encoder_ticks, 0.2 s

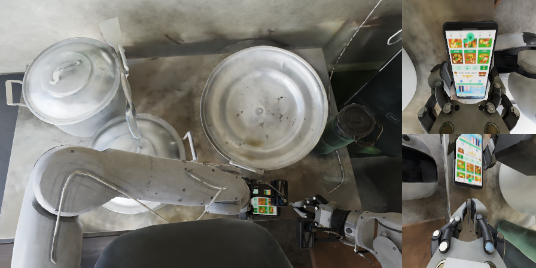R joints -164 -42 153 -139 -91 -52 -13, 221 -292 54, 37 57 -73, 90 -4 43, 7. L joints 155 98 -149 -98 -13 0 -30, 244 -170 13, -5 -41 -91, -99 13 0, 88. Camera 190 -16 837, 32 -2 -95, -7 -100 0
178,1573,3794,470,1018,1456,1897,7,3810,3161,351,934,1904,2042,1703,88

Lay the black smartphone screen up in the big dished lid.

176,1595,3771,522,983,1483,1824,0,3803,3177,343,945,1887,2049,1676,47
